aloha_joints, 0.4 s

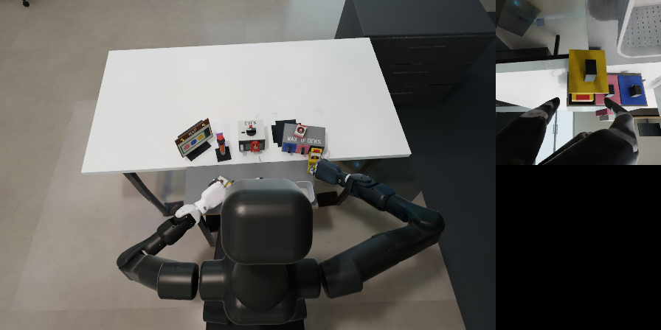R joints -51 -74 76 -11 -77 -1 -16, 454 -276 94, 74 -6 -67, 9 100 1, 55, tips 1 86 170, 0 156 180, -12 94 122, -29 102 125, -46 106 121. L joints -17 42 -44 -18 104 0 4, 407 134 47, 84 -1 -55, 16 -95 26, 72, tips -4 90 160, -4 181 158, 11 110 106, 31 106 108, 49 108 108. Camera -92 20 1174, 46 0 -89, -2 -100 -1
[-0.298, 0.731, -0.765, -0.314, 1.817, 0.004, 0.075, 0.81, -0.004, 0.090, 0.160, -0.004, 0.181, 0.158, 0.011, 0.110, 0.106, 0.031, 0.106, 0.108, 0.049, 0.108, 0.108, -0.893, -1.283, 1.321, -0.190, -1.349, -0.015, -0.271, 0.60, 0.001, 0.086, 0.170, 0.000, 0.156, 0.180, -0.012, 0.094, 0.122, -0.029, 0.102, 0.125, -0.046, 0.106, 0.121]

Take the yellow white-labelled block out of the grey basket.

[-0.522, 0.884, -0.878, -0.078, 1.897, -0.165, 0.605, 0.87, -0.004, 0.090, 0.160, -0.004, 0.181, 0.159, 0.011, 0.110, 0.106, 0.031, 0.106, 0.108, 0.049, 0.108, 0.108, -0.893, -1.283, 1.321, -0.190, -1.349, -0.015, -0.271, 0.65, 0.001, 0.087, 0.170, 0.000, 0.156, 0.180, -0.012, 0.094, 0.122, -0.029, 0.102, 0.125, -0.045, 0.106, 0.121]
